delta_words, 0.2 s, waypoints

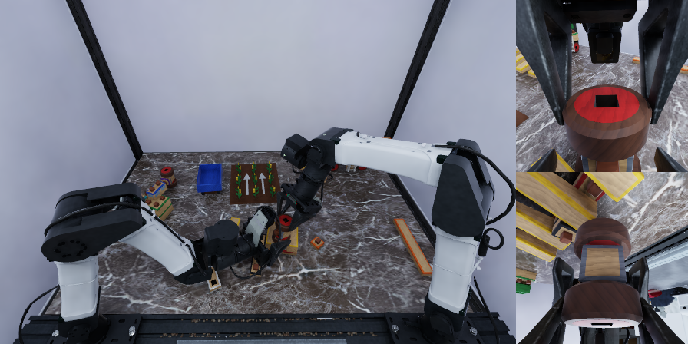R 69 511 397, -42 87 -26, 52 0 -85, 51. L 49 551 387, 84 18 52, 52 0 -85, 75. Camera 660, -1 65 76, 100 1 0

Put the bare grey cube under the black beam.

R right 0 tipaway 0 close 41 L right 2 up 7 near 1 tipaway 1 cw 1 tipright 1 open 1
